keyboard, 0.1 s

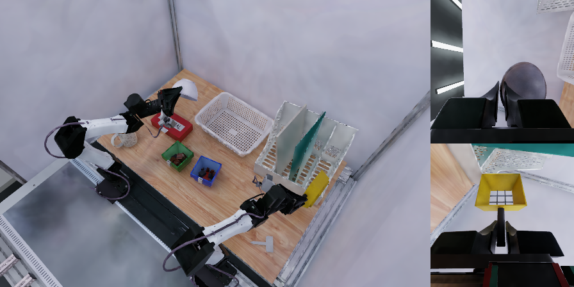R 328 1015 407, 77 42 48, 28 -90 33, 17. L -148 863 832, 95 -25 19, 23 96 15, 6. Camera 1235, 0 84 55, 100 0 0

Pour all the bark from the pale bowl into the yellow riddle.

R> s1 x17 L> x6
